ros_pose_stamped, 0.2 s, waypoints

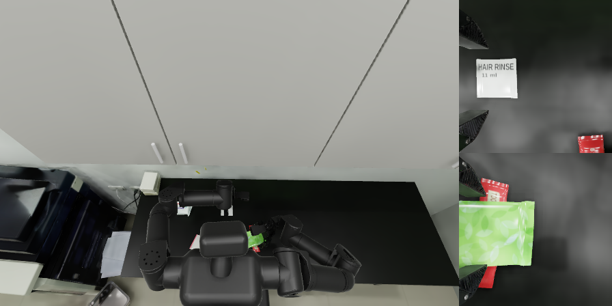R 242 -165 12, -12 37 -92, 95 31 0, 89. L 401 7 56, 0 0 -100, -100 0 0, 82. Camera -97 -40 1403, 55 3 -83, 2 -100 -1
right_pose: {position: {x: 0.2424, y: -0.1651, z: 0.0119}, orientation: {x: -0.577, y: -0.793, z: -0.117, w: 0.157}}
right_gripper: {position: 0.0886}
left_pose: {position: {x: 0.4012, y: 0.0073, z: 0.0564}, orientation: {x: 0.708, y: -0.706, z: -0.002, w: 0.001}}
left_gripper: {position: 0.0817}

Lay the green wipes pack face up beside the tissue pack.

right_pose: {position: {x: 0.2426, y: -0.1700, z: 0.0239}, orientation: {x: -0.577, y: -0.794, z: -0.113, w: 0.155}}
right_gripper: {position: 0.0767}
left_pose: {position: {x: 0.4014, y: 0.0074, z: 0.0564}, orientation: {x: 0.708, y: -0.706, z: -0.002, w: 0.001}}
left_gripper: {position: 0.0821}
